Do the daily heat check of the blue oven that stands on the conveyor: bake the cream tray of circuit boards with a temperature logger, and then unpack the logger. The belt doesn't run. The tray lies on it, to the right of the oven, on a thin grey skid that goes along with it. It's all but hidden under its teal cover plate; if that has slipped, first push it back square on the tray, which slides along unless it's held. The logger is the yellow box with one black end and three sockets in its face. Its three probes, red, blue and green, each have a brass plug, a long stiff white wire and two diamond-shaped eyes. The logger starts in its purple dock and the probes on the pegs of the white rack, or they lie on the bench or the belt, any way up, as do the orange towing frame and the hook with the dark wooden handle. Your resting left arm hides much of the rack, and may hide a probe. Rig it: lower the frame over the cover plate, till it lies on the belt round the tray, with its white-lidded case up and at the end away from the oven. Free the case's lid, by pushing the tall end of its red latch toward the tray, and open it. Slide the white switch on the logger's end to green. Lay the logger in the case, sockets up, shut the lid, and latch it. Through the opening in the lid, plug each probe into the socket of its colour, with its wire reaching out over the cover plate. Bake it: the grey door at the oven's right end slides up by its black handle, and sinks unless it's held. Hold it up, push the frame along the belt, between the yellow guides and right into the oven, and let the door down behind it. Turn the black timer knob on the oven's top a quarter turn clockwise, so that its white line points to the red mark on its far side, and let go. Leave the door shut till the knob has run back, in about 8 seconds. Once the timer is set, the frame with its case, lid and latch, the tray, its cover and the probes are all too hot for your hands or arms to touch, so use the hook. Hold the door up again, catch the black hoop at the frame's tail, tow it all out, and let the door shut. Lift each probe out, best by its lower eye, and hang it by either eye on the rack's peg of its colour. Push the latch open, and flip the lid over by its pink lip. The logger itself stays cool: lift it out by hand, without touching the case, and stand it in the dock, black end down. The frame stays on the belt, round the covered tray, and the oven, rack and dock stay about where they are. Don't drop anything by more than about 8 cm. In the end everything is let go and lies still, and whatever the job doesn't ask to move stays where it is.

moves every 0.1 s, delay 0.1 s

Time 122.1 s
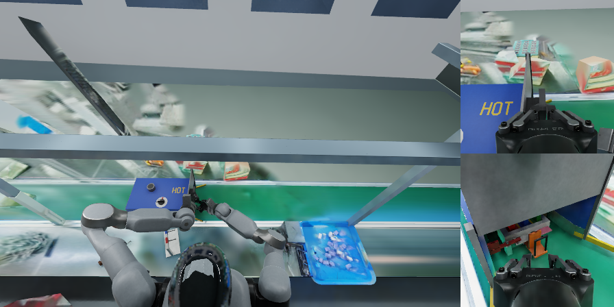C549 R447823410431555546557503582029e566760319 L449773405497558581600502502012e368692326

R556475482504498500500 L501513499
R553473476506497501500 L501527499
R551474472507495501500 L500538499
R552475472507495501500 L500541499
R552473473508494501500 L500542500
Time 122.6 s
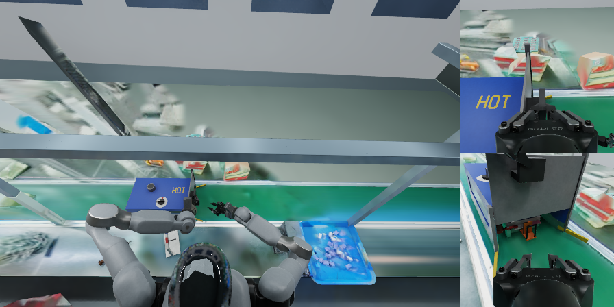C549 R477809398427550547552495585029e596750305 L449785405497558582600501502012e370697328

R552474473509494501500 L500542500
R551476475509494501500 L500538500e506524504
R548478474509494501500 L500534500e505524502
R540482480508495501500e526477467 L500525500
R533486483507495501500e519482473 L500519500
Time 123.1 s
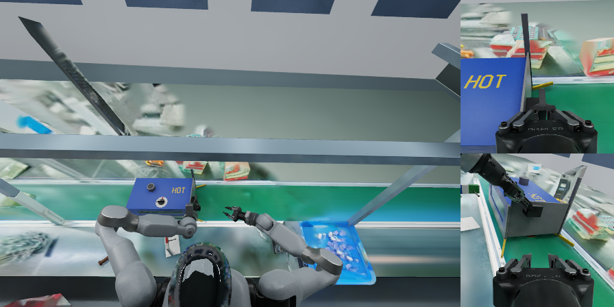C549 R499798386422542546543482589029e614737290 L449801405497558581600501502012e374706330

R521490489505497501500 L500514500
R515495494503498500500 L500512500
R505497496 L500507500
R502499499 L500503500
hold
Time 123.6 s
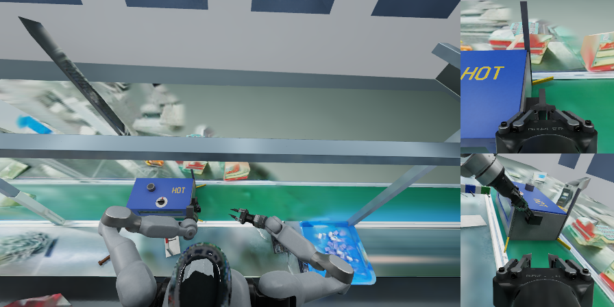C549 R507794381419538545538476589029e619732283 L449806405497558581600501502012e375709331

hold
L500501500500500500516
L500501500500500500516
L501493488500500500514
L500485477
L496481475
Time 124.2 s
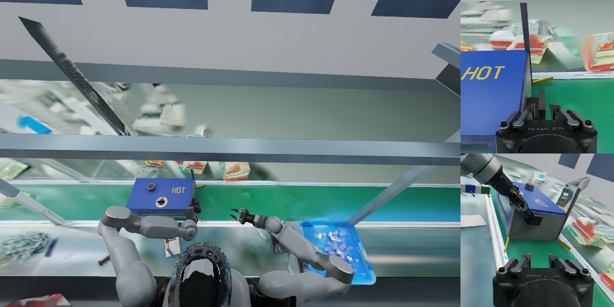C549 R507795381419538545538476589029e619732283 L449803401497558581600502502027e373707329

L491480479499501500500
L476479487496500500500
L465479493495500500500
L451479497494500499500e459483442
L443482494492500499500e459487430
